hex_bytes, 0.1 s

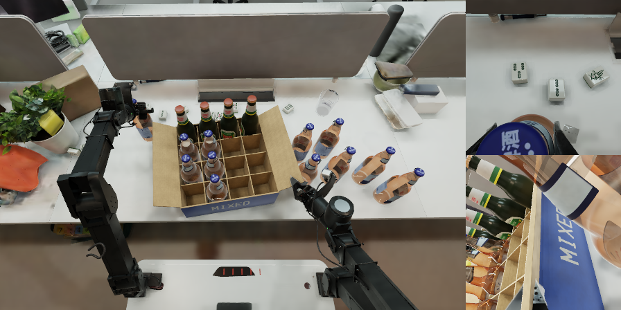R 198 742 313, -49 24 84, 56 82 9, 4. L -367 722 602, 0 67 75, 100 -1 1, 40. Camera 896, 0 87 48, 100 0 0

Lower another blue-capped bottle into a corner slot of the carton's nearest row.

800800800800800800FFF8AE8146DF7FC850811FFF
